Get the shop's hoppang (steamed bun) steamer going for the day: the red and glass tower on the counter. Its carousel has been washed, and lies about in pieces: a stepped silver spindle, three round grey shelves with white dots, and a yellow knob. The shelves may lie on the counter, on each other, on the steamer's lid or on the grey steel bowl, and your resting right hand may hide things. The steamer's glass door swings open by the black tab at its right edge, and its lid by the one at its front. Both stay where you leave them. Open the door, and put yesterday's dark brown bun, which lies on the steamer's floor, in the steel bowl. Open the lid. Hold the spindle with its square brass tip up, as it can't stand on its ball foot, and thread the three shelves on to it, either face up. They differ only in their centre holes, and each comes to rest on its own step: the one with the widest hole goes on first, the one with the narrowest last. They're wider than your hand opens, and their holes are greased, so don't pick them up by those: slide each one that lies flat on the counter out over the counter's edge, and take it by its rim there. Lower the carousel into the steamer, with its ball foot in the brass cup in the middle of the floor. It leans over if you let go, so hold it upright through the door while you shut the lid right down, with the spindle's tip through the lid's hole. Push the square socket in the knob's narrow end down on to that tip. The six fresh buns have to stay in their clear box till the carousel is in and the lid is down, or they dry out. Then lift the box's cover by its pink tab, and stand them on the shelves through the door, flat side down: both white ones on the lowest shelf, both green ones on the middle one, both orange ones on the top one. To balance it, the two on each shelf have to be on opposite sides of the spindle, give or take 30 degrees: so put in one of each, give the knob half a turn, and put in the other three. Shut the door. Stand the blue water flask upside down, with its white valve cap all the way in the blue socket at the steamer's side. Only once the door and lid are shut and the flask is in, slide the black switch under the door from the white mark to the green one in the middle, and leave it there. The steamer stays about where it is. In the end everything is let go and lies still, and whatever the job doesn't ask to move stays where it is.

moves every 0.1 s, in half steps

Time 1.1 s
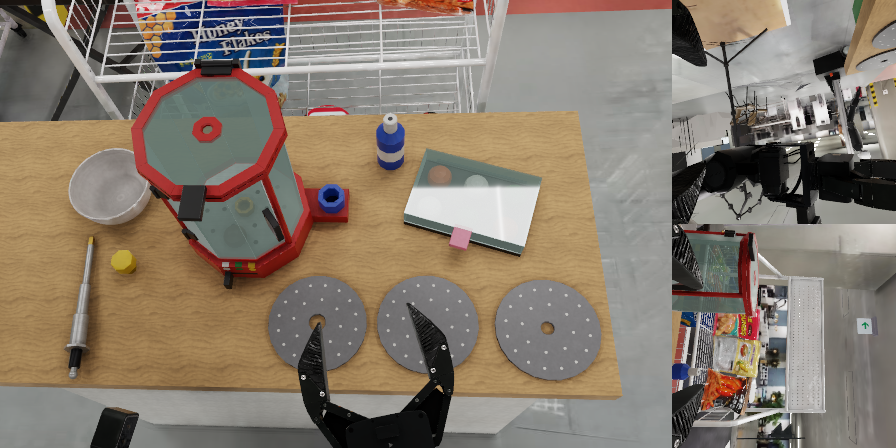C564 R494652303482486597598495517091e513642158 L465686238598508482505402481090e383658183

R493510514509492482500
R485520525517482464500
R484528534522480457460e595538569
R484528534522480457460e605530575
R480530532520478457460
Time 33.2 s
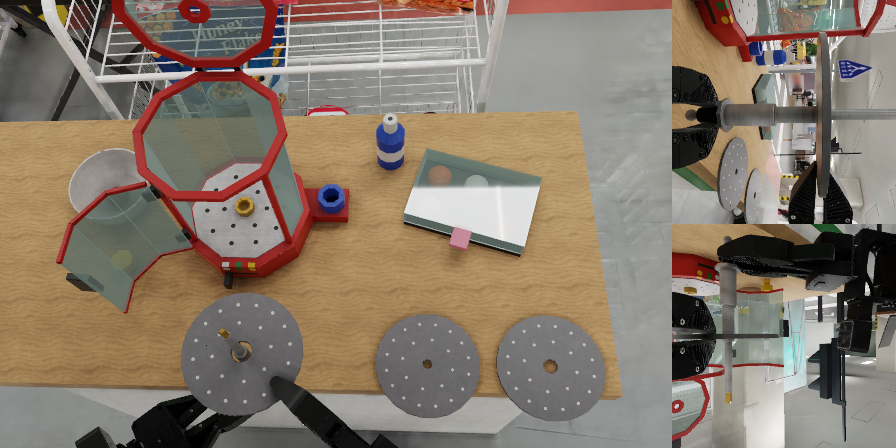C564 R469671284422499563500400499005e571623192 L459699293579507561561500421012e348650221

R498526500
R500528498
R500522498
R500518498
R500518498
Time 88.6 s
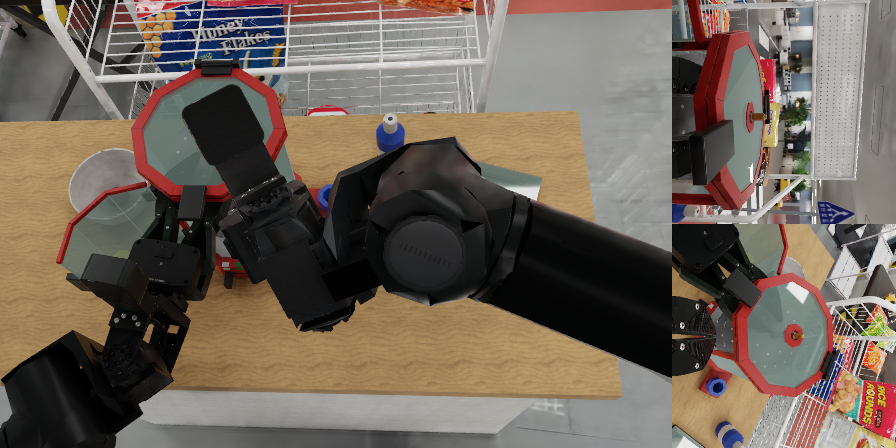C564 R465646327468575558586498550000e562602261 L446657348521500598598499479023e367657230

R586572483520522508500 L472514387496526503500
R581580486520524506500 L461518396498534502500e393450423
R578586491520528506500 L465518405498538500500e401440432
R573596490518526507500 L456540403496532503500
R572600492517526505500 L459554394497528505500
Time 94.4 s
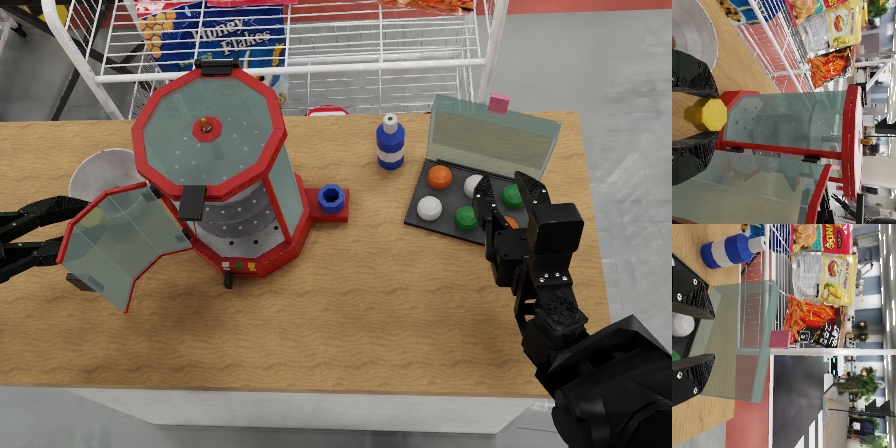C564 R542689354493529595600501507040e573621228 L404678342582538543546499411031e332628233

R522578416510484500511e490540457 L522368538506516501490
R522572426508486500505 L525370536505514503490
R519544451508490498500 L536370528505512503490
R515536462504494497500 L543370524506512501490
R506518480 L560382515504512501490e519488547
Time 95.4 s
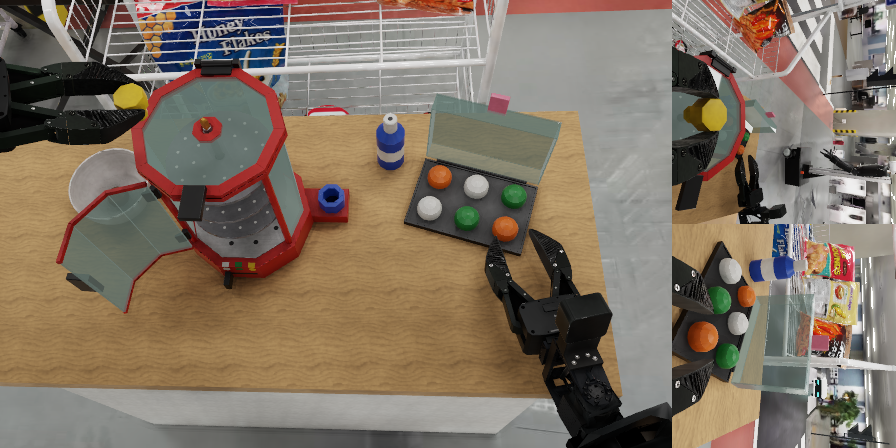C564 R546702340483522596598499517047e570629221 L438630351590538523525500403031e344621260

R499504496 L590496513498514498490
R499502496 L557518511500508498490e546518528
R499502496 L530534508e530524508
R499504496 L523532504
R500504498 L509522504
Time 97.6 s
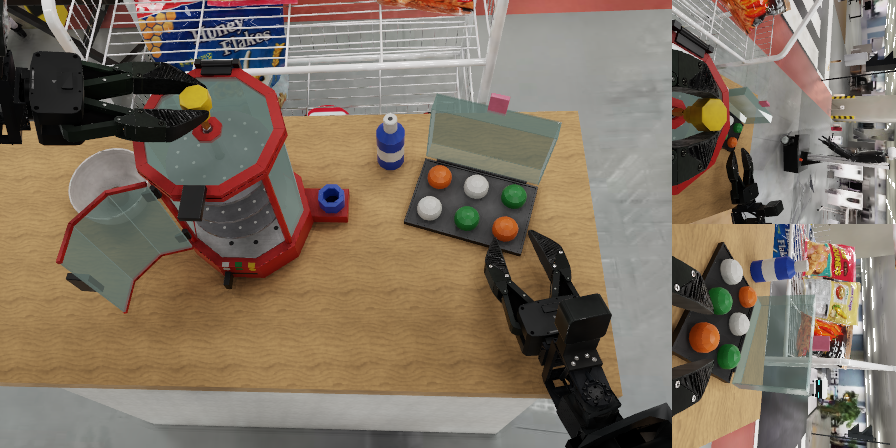C564 R545702340483522596598500517047e570629221 L451636354591538518520499402031e354625266

L497510505502492502490
L496510503500494502490
L498512498
L500510500
L500512500
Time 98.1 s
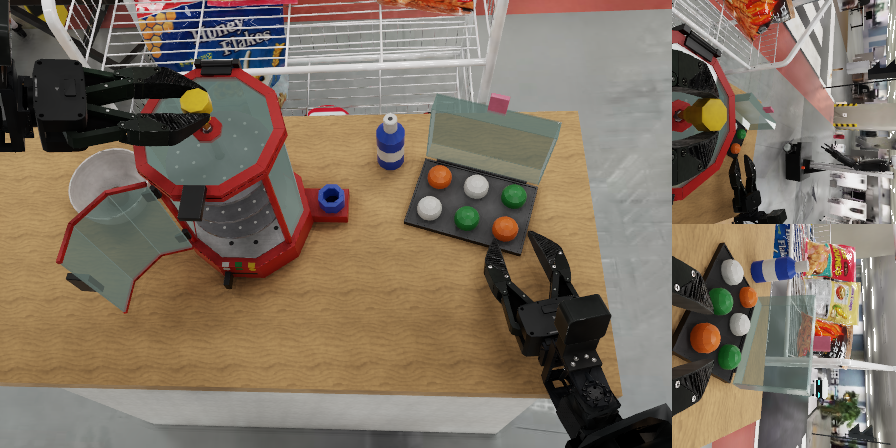C564 R545702340483522596598500517047e570629221 L451638354590538522523500403031e354626265

L500514500
L502518498
L502518498
L500522500
L502522500
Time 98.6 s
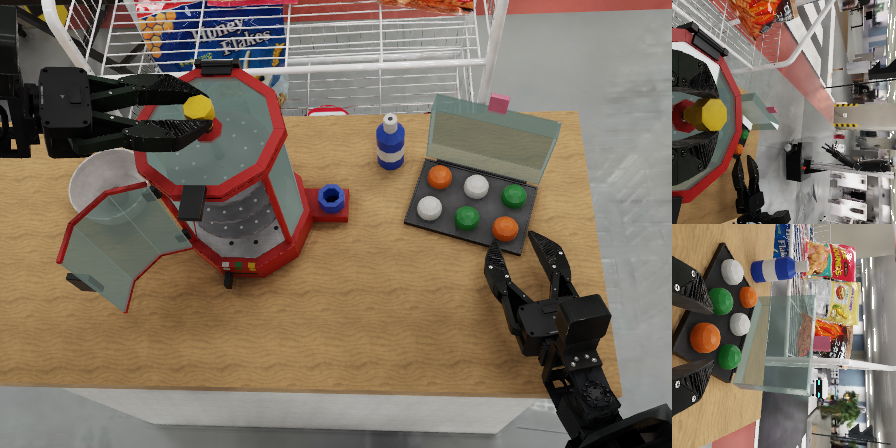C564 R545702340483522596598500517047e570629221 L450641354590538522523500403031e354627265

L502516500
L502510500
L500508500
L500508500
L500508500
L500508500
L500508500
L500508500
L500508500
R499514516 L500506498500500500526
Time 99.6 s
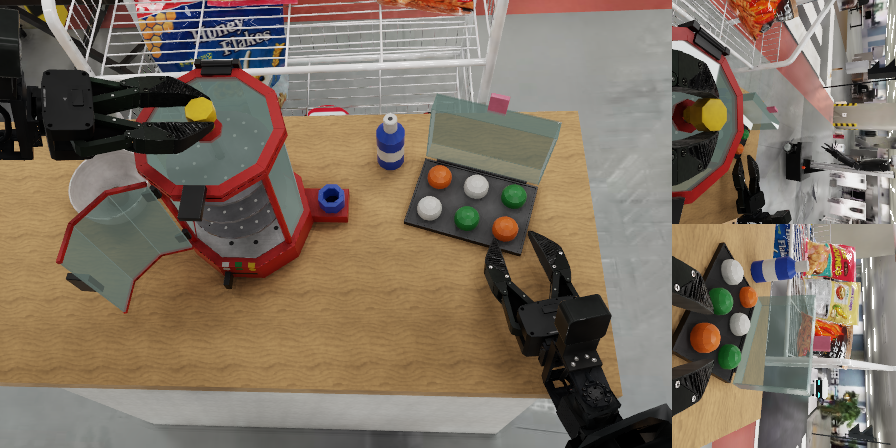C564 R545702340483522596598500517047e570629221 L451642354590538521523500403031e354627264

R496528531 L500506498500500500526
R497530535 L500504498498500500522
R502524532 L498498498500500500510
R504512520500502500479
R504502509500502500479
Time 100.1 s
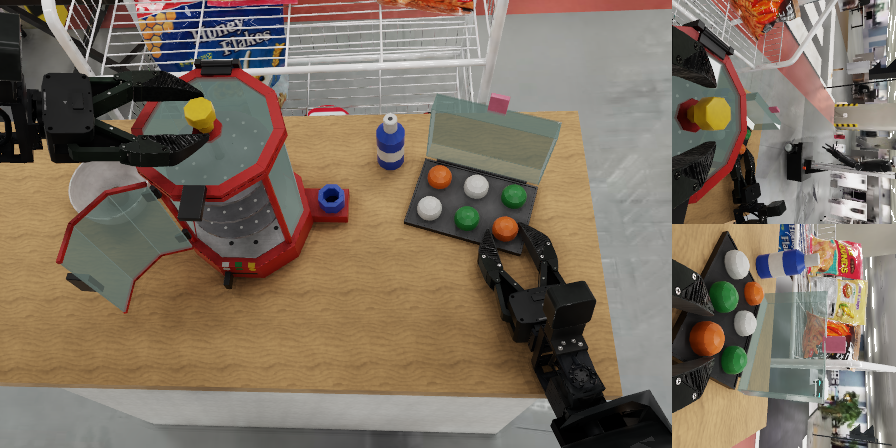C564 R544708346483522596598500517044e564636225 L450643354590538522523500403056e354628264

R503502504500500500484 L502496498500514500500
R502502502500500500492 L504496497500528500500
R488458490500500500492 L503498504500532500500
R473414479500500500492 L502500502500532500500
R424412474 L500500502500526500500
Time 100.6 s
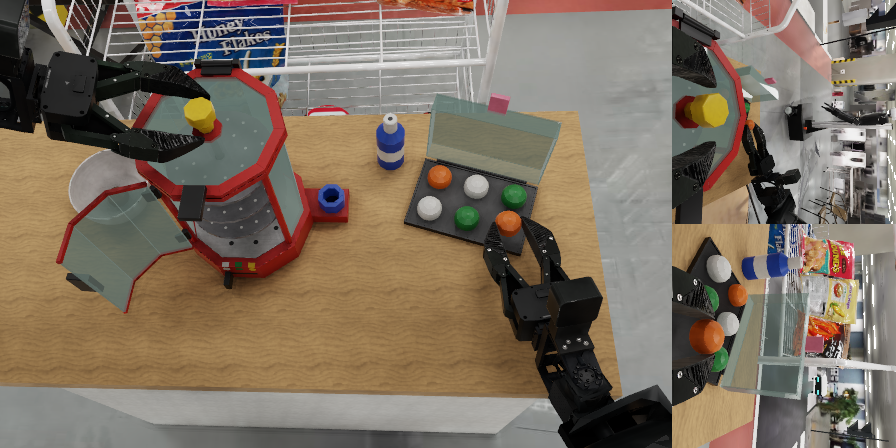C564 R542697344485522596599498516036e570628223 L451643353593538498498500400056e361623272

R382438472501494504490 L499498504498522502500
R367454467499492504490 L500498502498516502500
R380450471500494502490 L503496504500510500500
R378450469503490504490e498506490
R377452467505490503490e494514491
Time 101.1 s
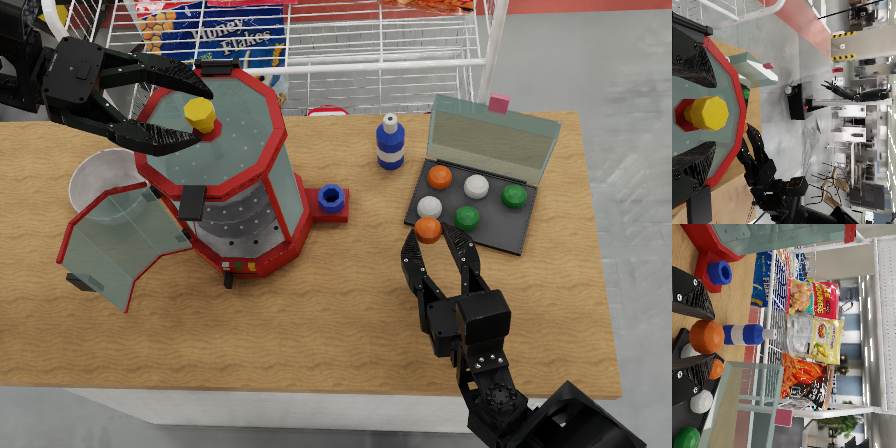C564 R512685336479521596598500521036e572625221 L451643353592538489488500401056e368619276

R382456472503492504490
R377454477503492504490
R378448481502494502490
R376448480502494502490
R378444483504494501490
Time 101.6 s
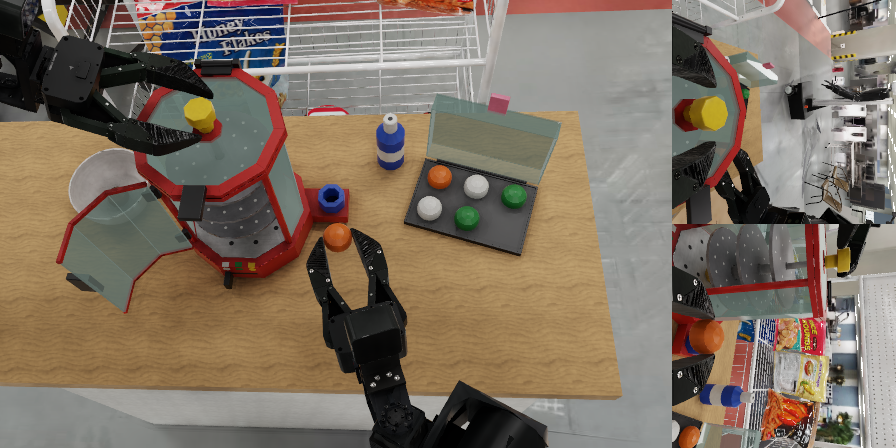C564 R483674330475519595597500526036e567632224 L451643353592538488488500401056e368619277

R378446483502494502490e456556515
R378444483502494502490e446560517
R385442484503496504490
R392448501
R397454514502496502490
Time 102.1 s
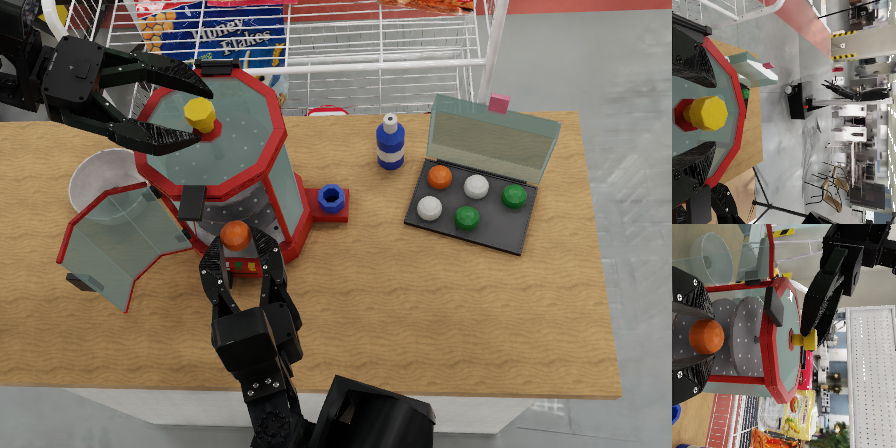C564 R454662327471518594596500529036e553645231 L451643353592538488488500401056e368619277

R430472540
R461490559
R479500569
R481496569e458514527
R488498553e467512517
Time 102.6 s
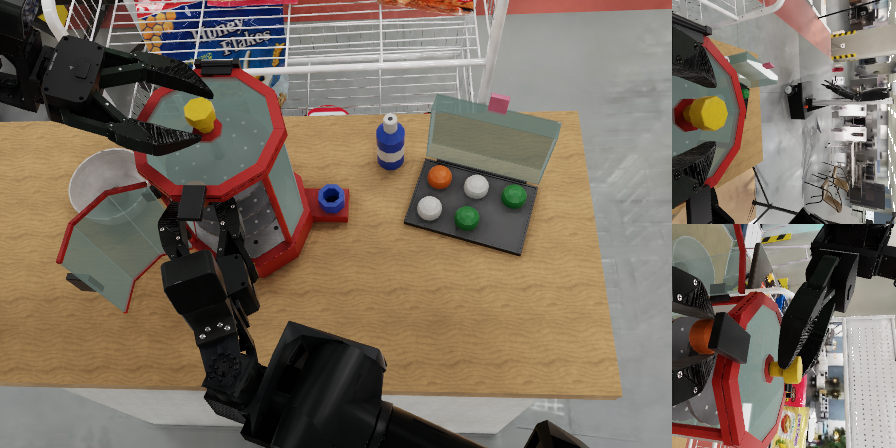C564 R443660340470518594595500531036e541650240 L451643353592538488488500401056e368619277

R494500540
R497502527
R498498521
R500498512
R499496506
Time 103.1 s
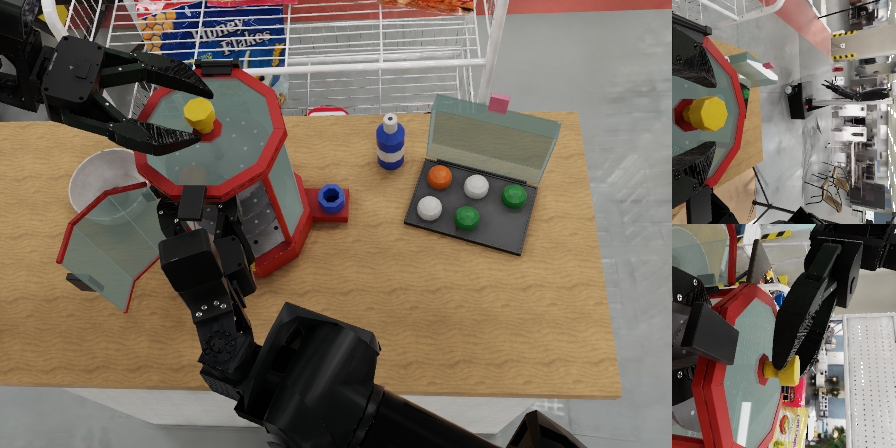C564 R442661345470518594595500530036e538651242 L451643353592538488488500401056e368619277

R501498504
R501498504
R501498504
R501498504
R501498504
R501496504
R498498502
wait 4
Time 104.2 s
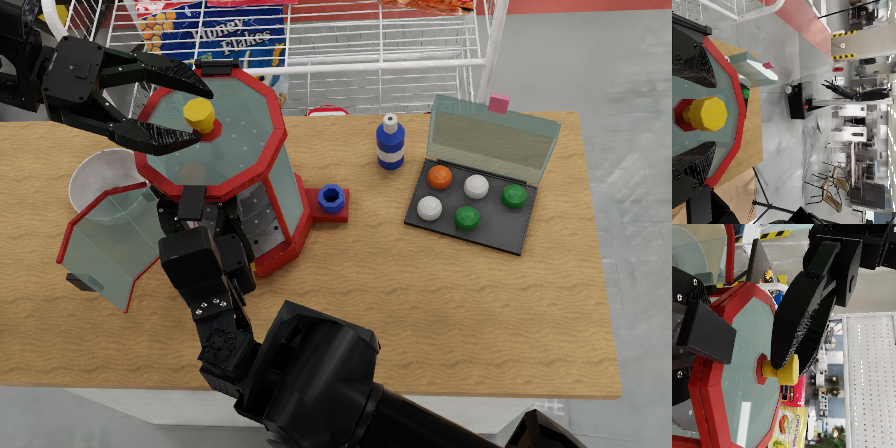C564 R442660345470517594595500530036e538651242 L451643353592538488488500401056e368619277

R500500500500500500514
R500500500500500500513
R500500498500500500510
hold
R510498467
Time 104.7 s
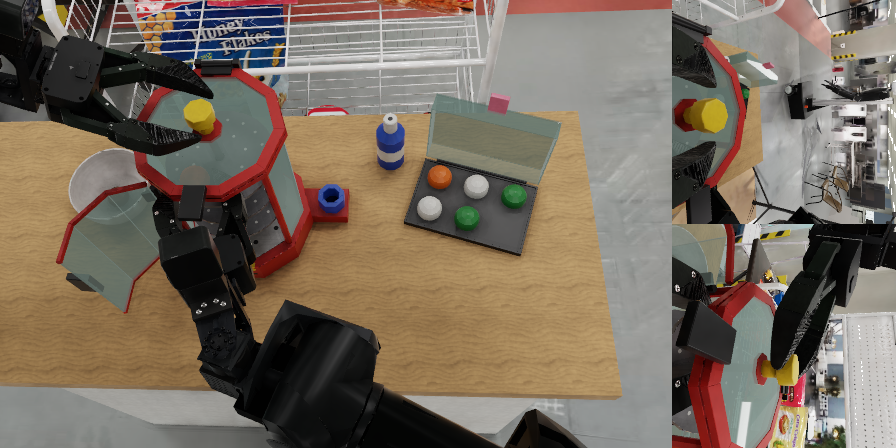C564 R443660345471517594596500530047e539650240 L451643353592538488488500401056e368619277

R520498437
R537506407
R551508394
R577532438498500500500
R597548487498502500500e564466441
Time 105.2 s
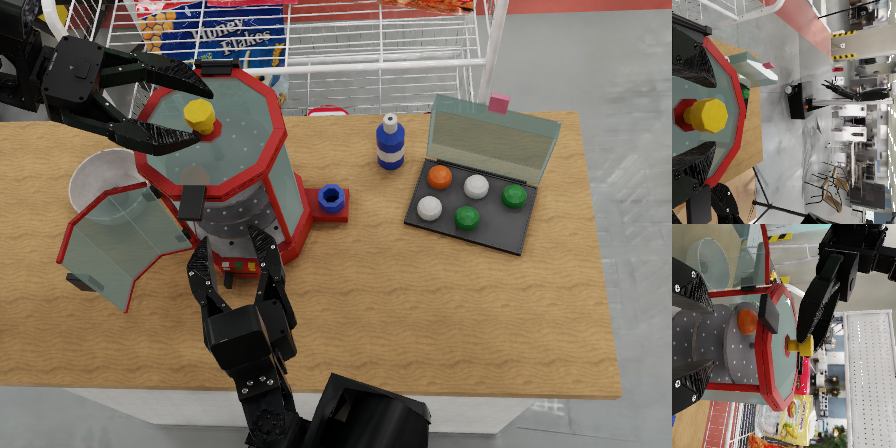C564 R457664328470517594595501530047e554645228 L451643353592538488488500401056e368619277

R618558522498508498500e553466449
R619562525498508498500
R617562526498508498500
R619564525495508497500
R620562527498506498500
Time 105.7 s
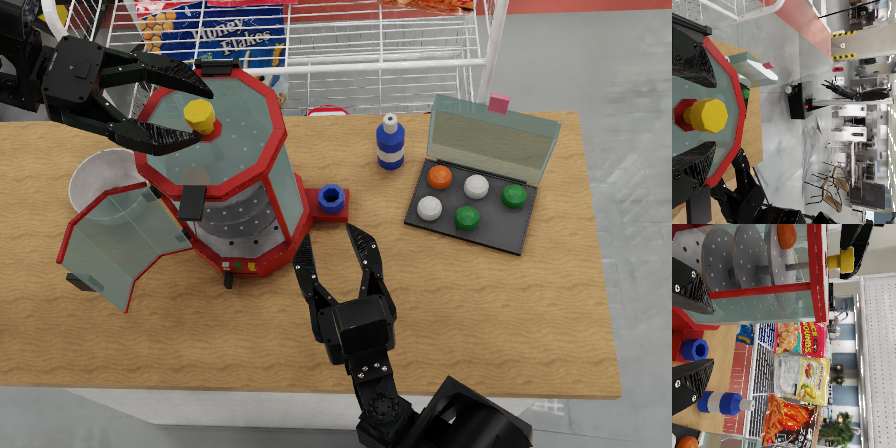C564 R485678334475519595597501525047e564637219 L451643353592538488488500401056e368619277

R620560527498506498500
R621564525497508496500
R620560527497508496500e502498481
R622562527498508498500e497506484
R622560527498508498500
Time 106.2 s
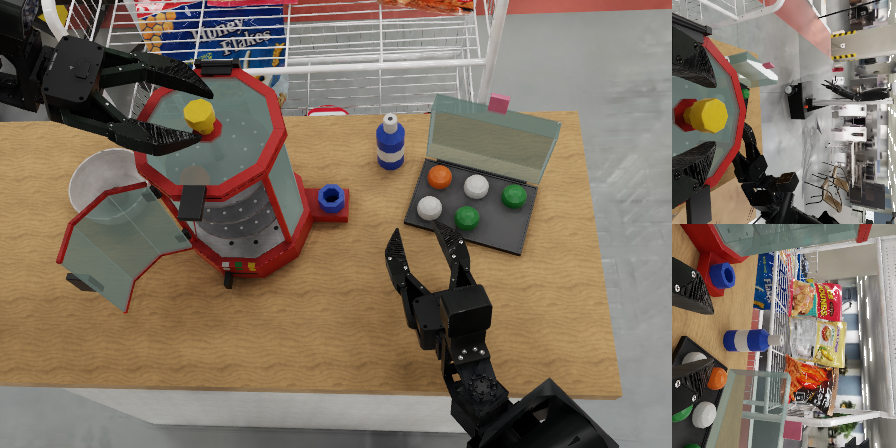C564 R511691340479521596598501521047e566635216 L451643353592538488488500401056e368619277

R609556523498506498500
R596546520498506498500
R568530515
R547518511
R522506506
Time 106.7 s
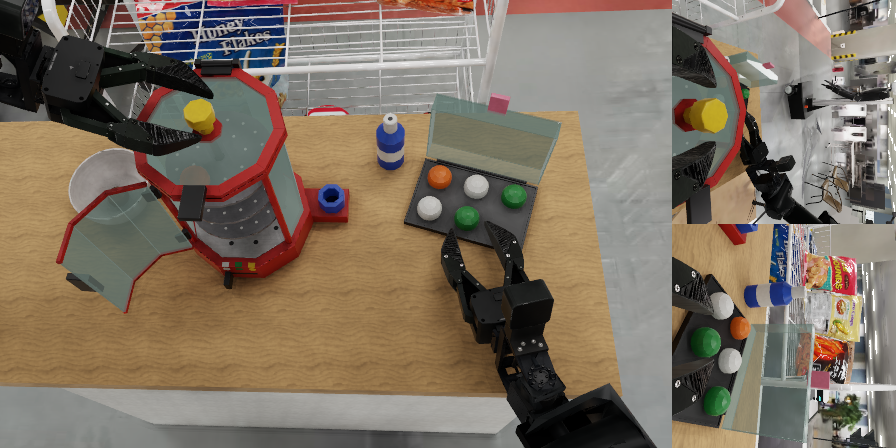C564 R531702344483523596598500518047e564637217 L451643353592538488488500401056e368619277

R511500504
R500496502
hold
R500512518
R496526533
R497530535
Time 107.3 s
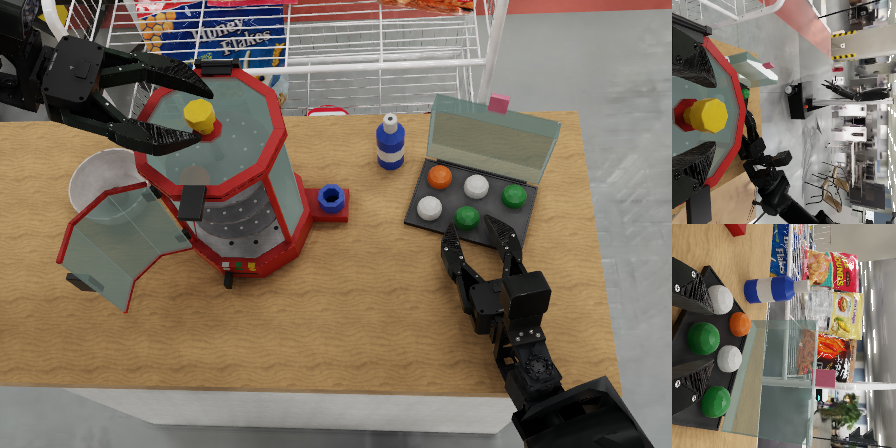C564 R531705349483522596598500518047e561641220 L451643353592538488488500401056e368619277

R500530529
R501518514500502500480
R501508504500502500480
R500502500500500500484
R500500498500500500492
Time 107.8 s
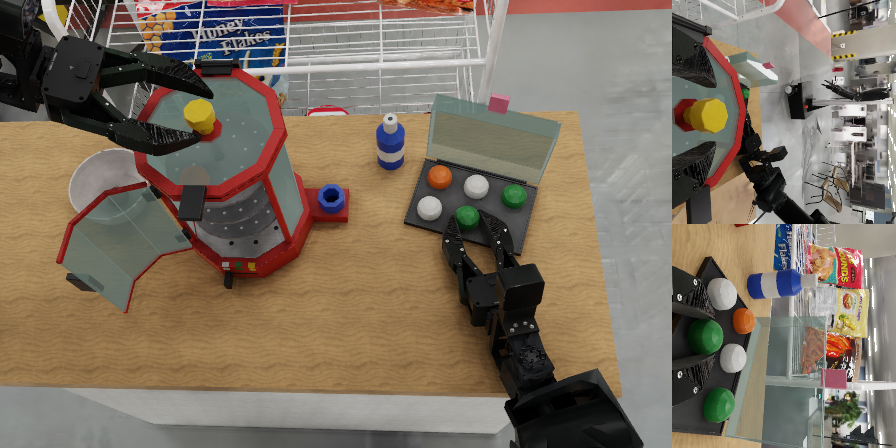C564 R531708352484522596599500517036e558643222 L451643353592538488488500401056e368619277

R500500498500500500492
R500500498500500500492
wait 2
R485458487
R471414477500498502490
R424412474505490505490
R389438473509488506490
R378464459507488505490e490514480
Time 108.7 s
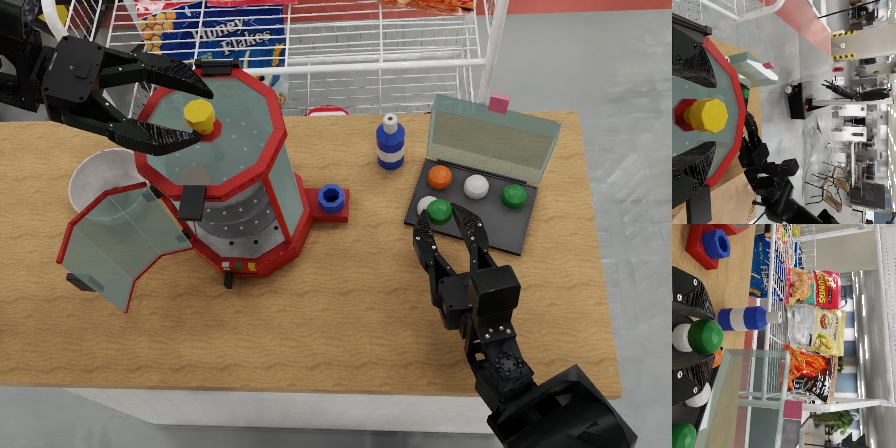C564 R519693347480519596598501520036e564637219 L451643353592538488488500401056e368619277

R384470451506492501490
R387466455506494499490
R382464460504494501490
R379464463502494502490
R379462463502494502490
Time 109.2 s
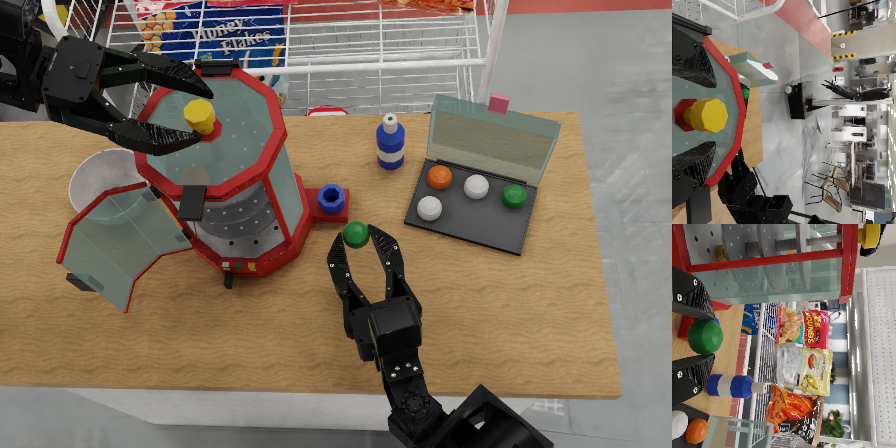C564 R491686336475515596597499525036e560642216 L451643353592538488488500401056e368619277

R379458467502494502490
R380458469502494502490e454540495
R382456468503496504490e446544496
R388458469503498504490
R391464485502494502490
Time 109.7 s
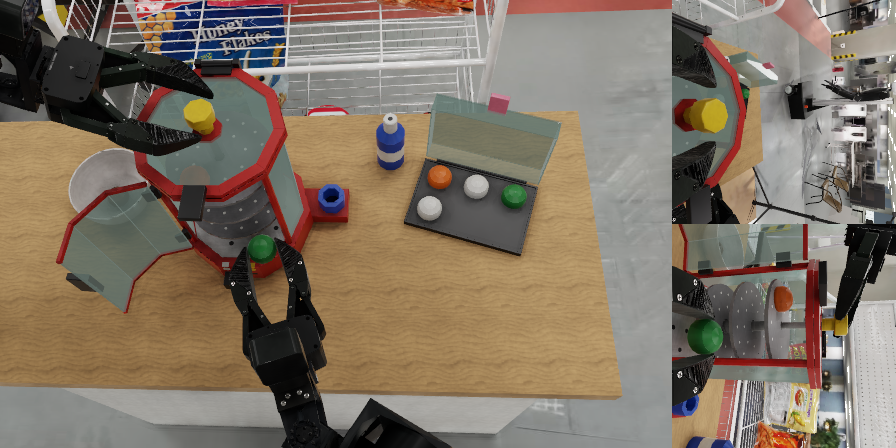C564 R459675328472513595596500529036e548652217 L451643353592538488488500401056e368619277

R397466504
R433478534
R460490555e449522530
R480502565e457514531
R485500566
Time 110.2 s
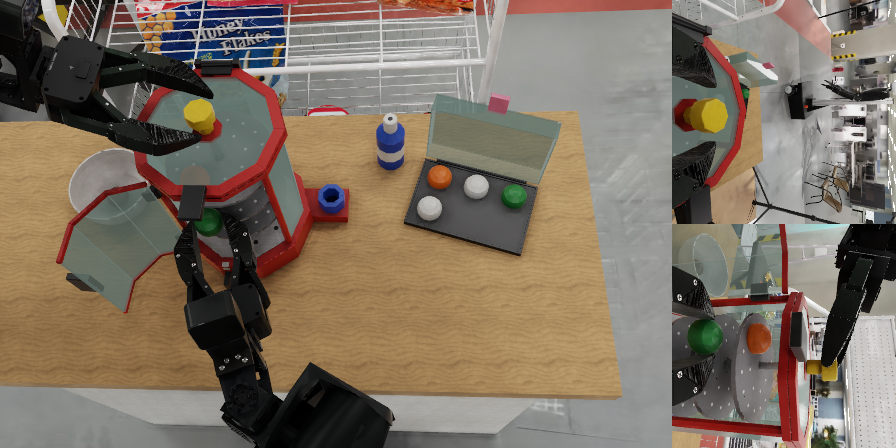C564 R444672338470512595595500531036e535658224 L451643353592538488488500401056e368619277

R490502553
R493502538
R496504523
R497502517
R500500510
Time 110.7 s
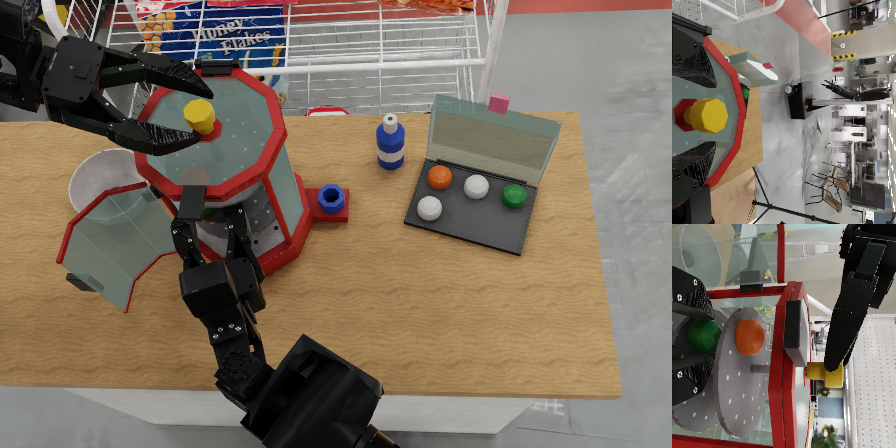C564 R442672345470512595595500530036e531658229 L451643353592538488488500401056e368619277

R501498506
hold
hold
hold
hold
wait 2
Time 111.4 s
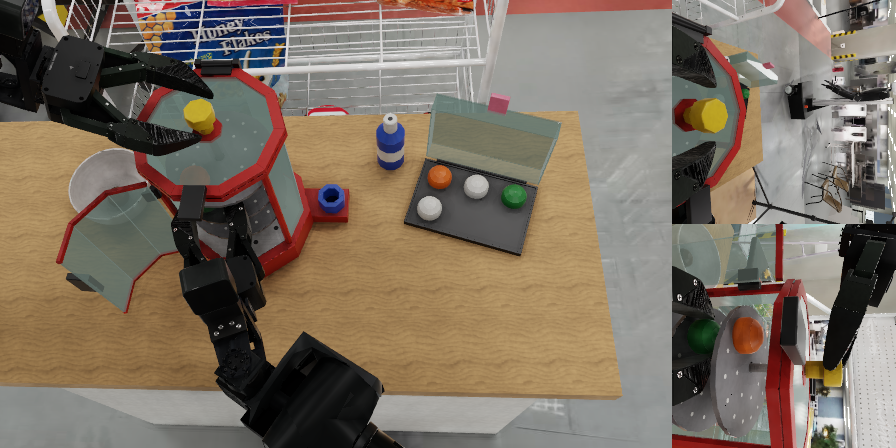C564 R443672345470512595595500530036e530658229 L451643353592538488488500401056e368619277

R500500500500500500514
R500500500500500500513
R500500498500500500510
hold
R508500468
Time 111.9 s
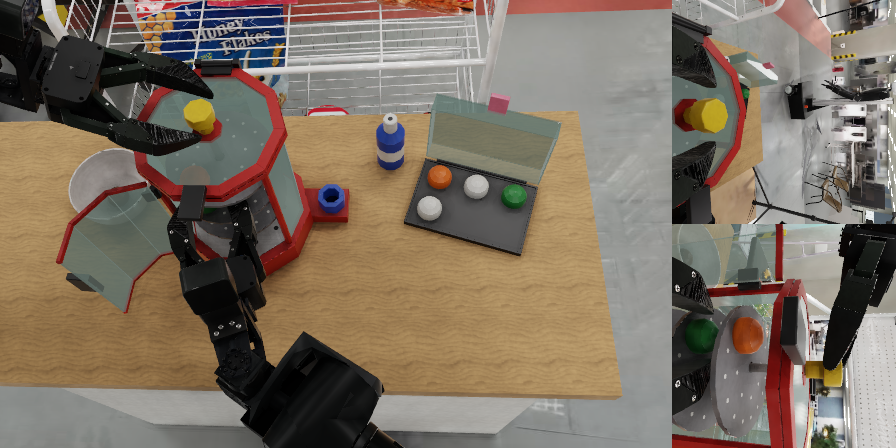C564 R443672345470512595595500530047e530658229 L451643353592538488488500401056e368619277

R519498439
R532504406
R543502390
R573524437496502501500
R598538491492506502500e550474455
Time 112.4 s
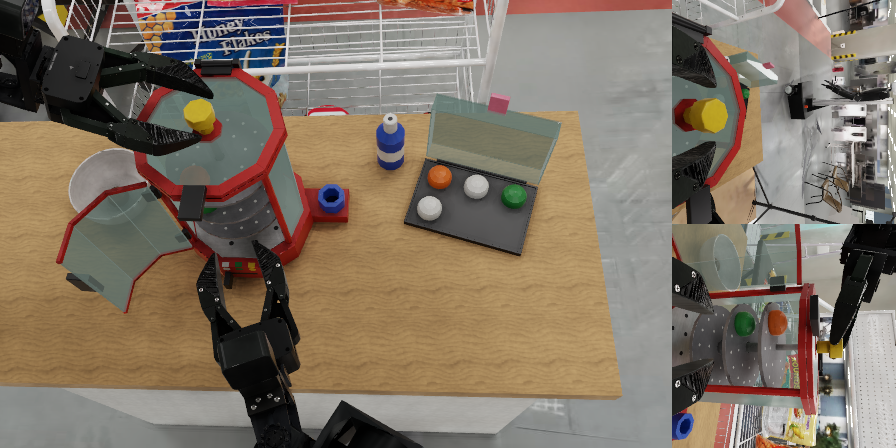C564 R453674327471513595595500530047e544654216 L451643353592538488488500401056e368619277

R618546528494510499500e541476470
R616552532493510497500
R615554536493508497500
R616552538495508497500
R616554540497508496500
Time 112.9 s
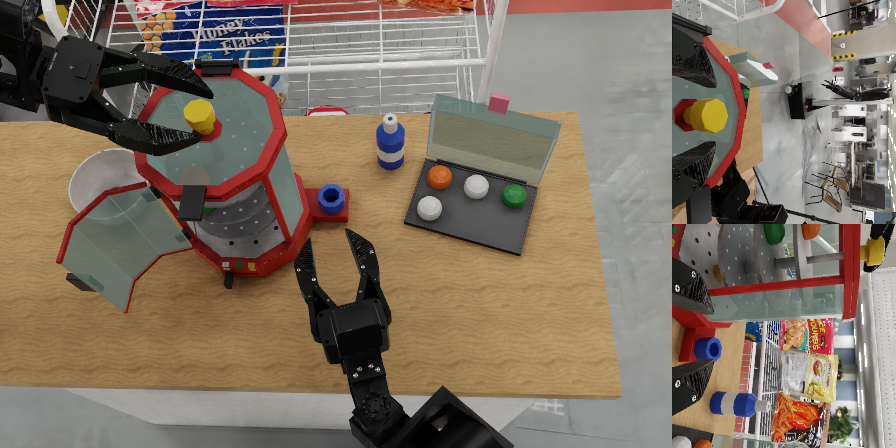C564 R484687337478518596597501522047e553648212 L451643353592538488488500401056e368619277

R614554541495506497500
R616552540495506497500
R617548544498506498500e498500502
R606542540498506498500e493506504
R594538534498508498500
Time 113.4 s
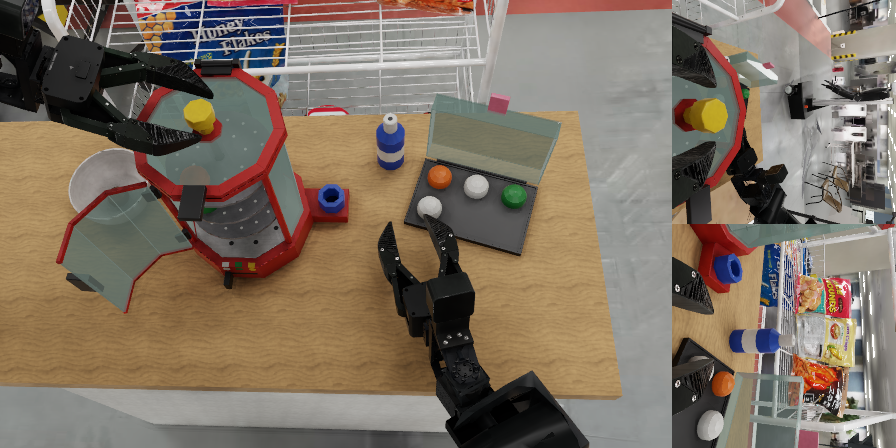C564 R509698346481522596598501519047e555647213 L451643353592538488488500401056e368619277

R564526524
R544516518
R520506508
R509502502
hold
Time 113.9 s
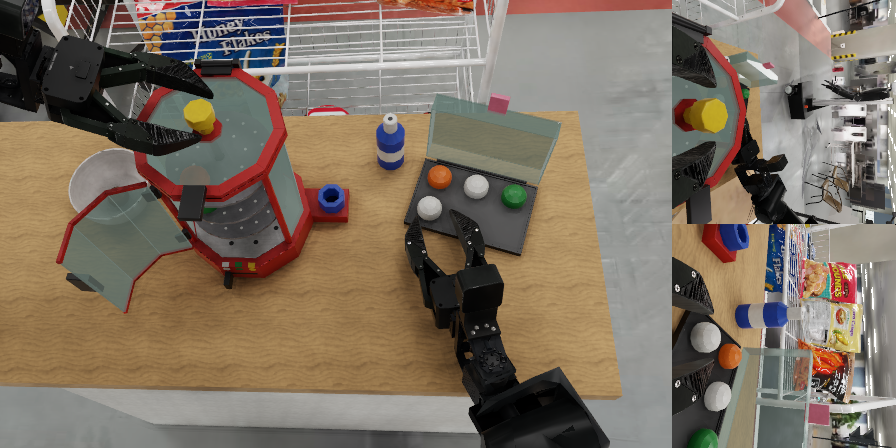C564 R519702350483522596599500517047e554647215 L451643353592538488488500401056e368619277

hold
R497512515
R494526530
R492530532
R495530527
R499516515500500498480
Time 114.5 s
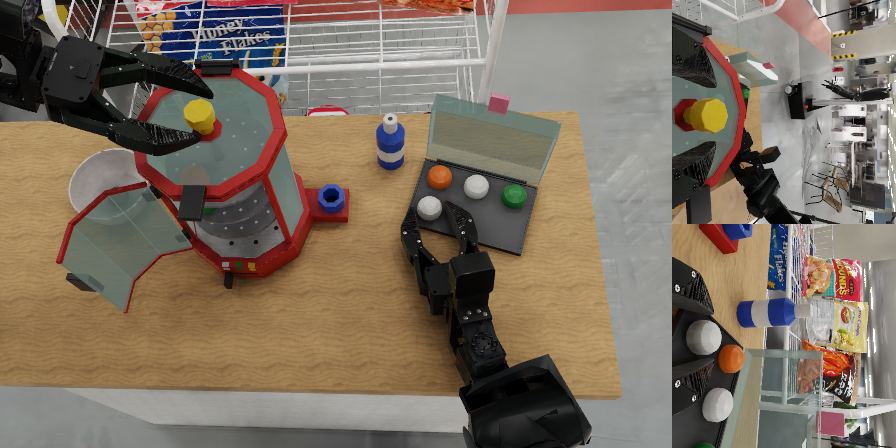C564 R518707356483522596599501517047e548651220 L451643353592538488488500401056e368619277

R500508502498500498480
R500502498500500498484
R498502498500500500492
R498502498500500500491
R498502498500498500491
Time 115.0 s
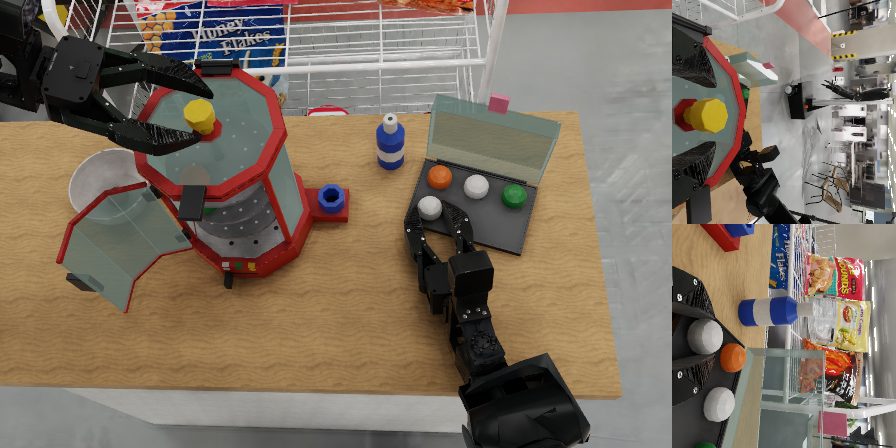C564 R518708356484522596599500517036e548651221 L451643353592538488488500401056e368619277

hold
hold
R482462483
R467422468
R422428454504496501490
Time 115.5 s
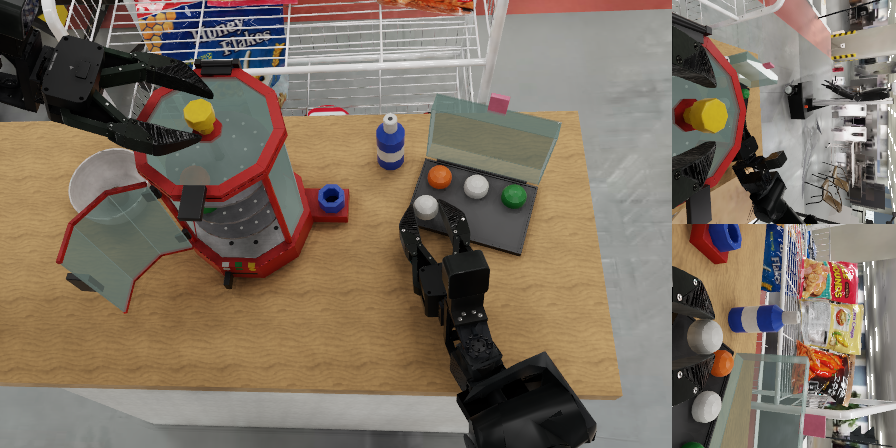C564 R514699353484522596599499516036e552649217 L451643353592538488488500401056e368619277

R390458446506494501490
R377484435502492502490
R381482436504492501490
R386478437504492501490e469522465
R385480433502492502490e466522464
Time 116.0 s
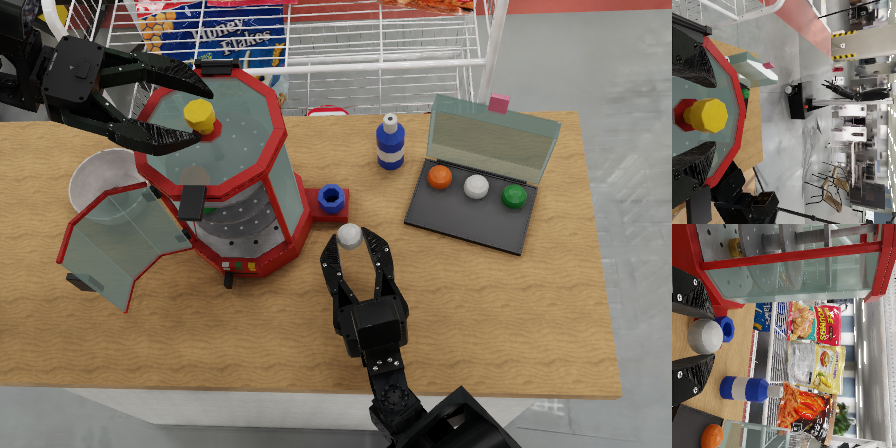C564 R486693338479518596598498522036e548652210 L451643353592538488488500401056e368619277

R392474436503494504490
R388472437505492503490
R383472444505492505490
R382472452503490505490
R392474489503490504490
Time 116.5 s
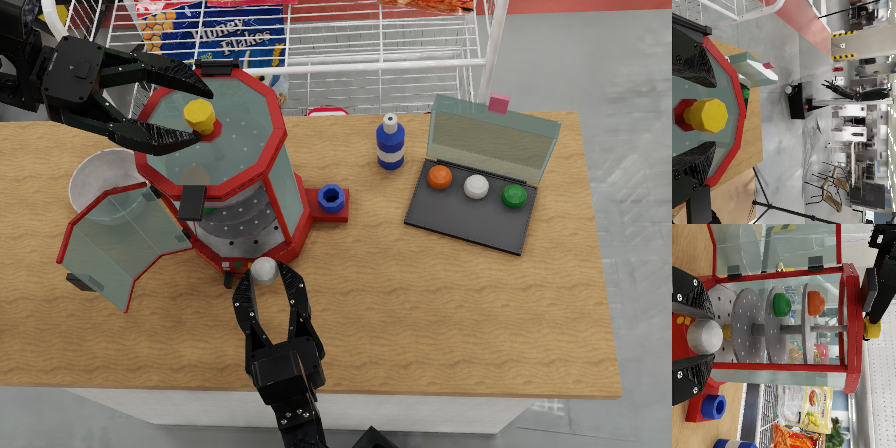C564 R458686325472514595596500528036e539657207 L451643353592538488488500401056e368619277

R403474525504492501490
R437484553e438526537
R465498560e448518537
R486502566
R485500566
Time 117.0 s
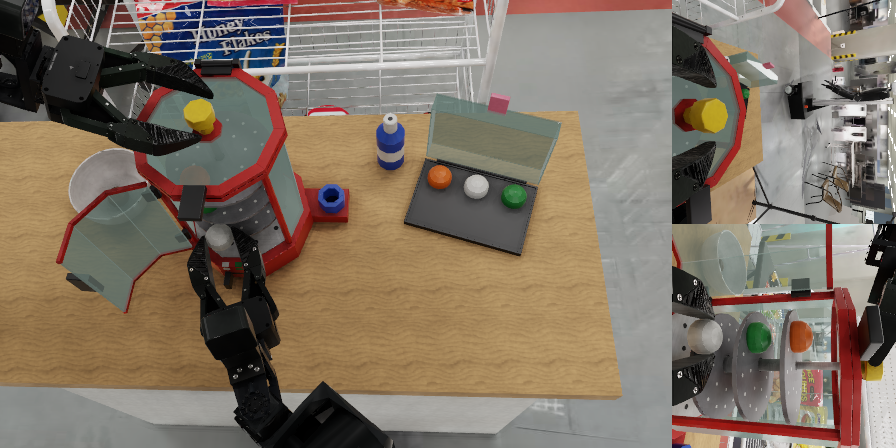C564 R444684338469512594595500531036e527662216 L451643353592538488488500401056e368619277

R487502549
R493504536
R496504523
R497500517
R499502506e503496516
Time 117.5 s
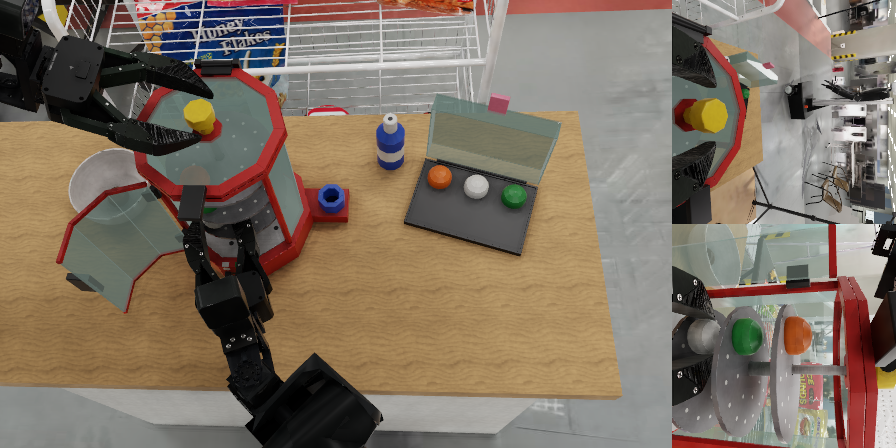C564 R443684345470512595595500530036e523662221 L451643353592538488488500401056e368619277

Re507496513
hold
hold
hold
hold
R500500500500500500514
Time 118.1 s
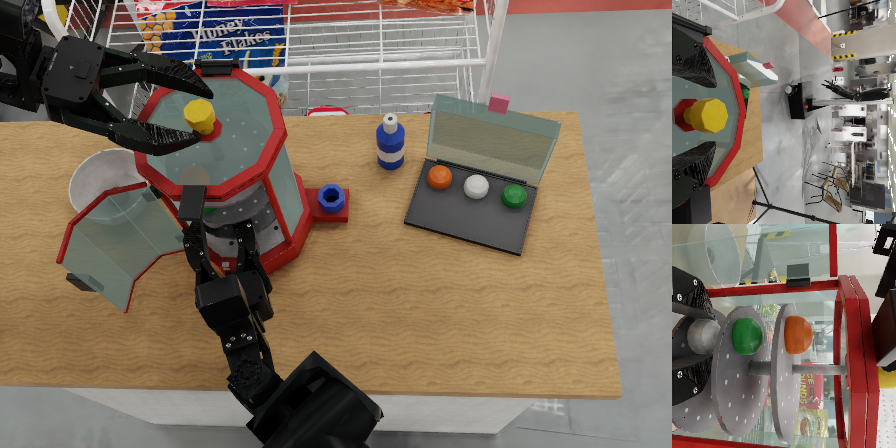C564 R443684345470512595595500531036e524662223 L451643353592538488488500401056e368619277

R500500500500500500513
R500500500500500500510 L500500500500500500466
L500500500500500500466
R510500467 L500500500500500500473
R518498437e542494463 L500500500500500500488
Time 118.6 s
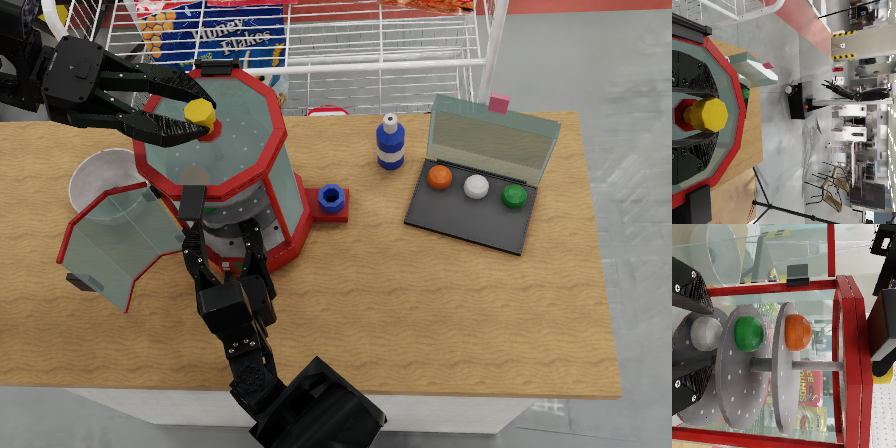C564 R444684344470512595595500530047e525662222 L451643353592538488488500401030e368619277

R535502409e560486441 L500500500500500500492
R547498397 L500500500500500500493
R583510443498502500500 L498500502500482500493
R606514498496504501500 L499500504500464500490
R627514532498508498500 L496502501502458500490
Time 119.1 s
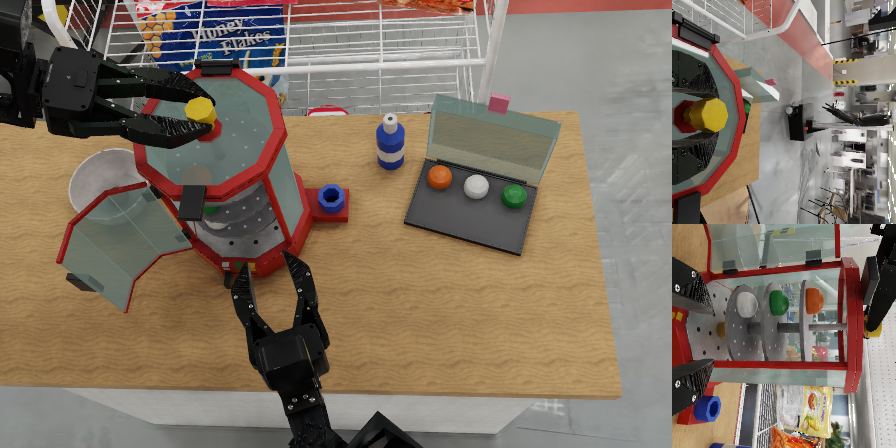C564 R461687328471514595596501529047e542656209 L451643354592538500501499400030e361622272

R623516533498506498500 L498500498502458500490
R625522534498506498500 L498500498500458500490
R625522534498506498500e532478488 L498500498500460500490
R625524534497506496500e526480489 L498500498502460500490
R629524534495506497500 L496500499500458500490
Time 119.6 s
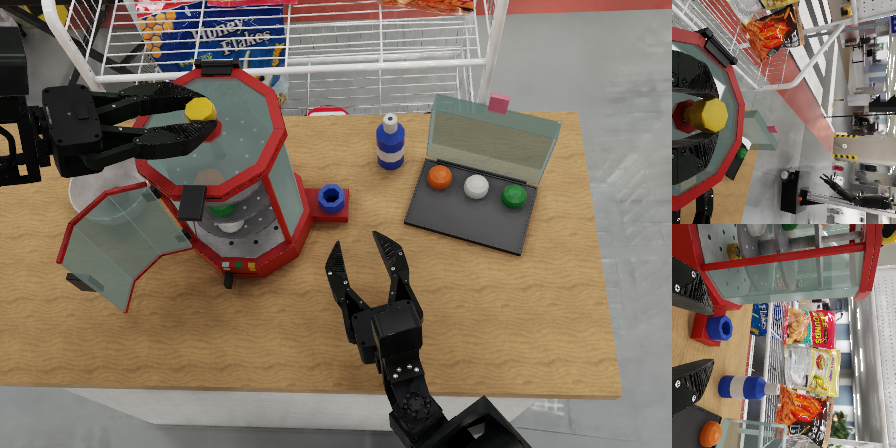C564 R494692338475517595597501525047e553649208 L450643355584538539543500410030e353632259

R629522534496506499500 L496500499500458500490
R625522534498506498500 L498500498500460500490e532558467
R625524534497506496500 L498500498500458498490e549562468
R627522536497508496500 L498500498500458498490
R629518536498508498500e503498514 L497500496500458498490
